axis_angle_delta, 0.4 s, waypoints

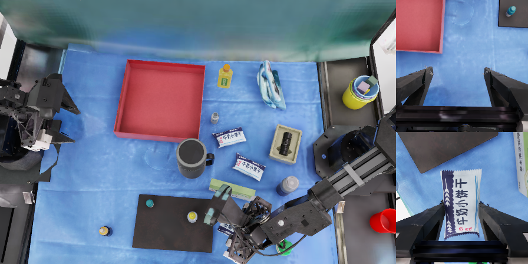R -207 -134 86, 5 21 -98, 89 -45 -5, 38. L 1 261 236, 1 -52 -85, -100 1 -2, 64. Camera -272 -29 942, 35 0 -94, 3 -100 1

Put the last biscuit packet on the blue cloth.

right position: 0.3 -1.0 -6.7; rotation: -0.51 -0.68 -0.53 3.2; gripper: 3.0
left position: 0.0 0.0 0.0; gripper: 6.5
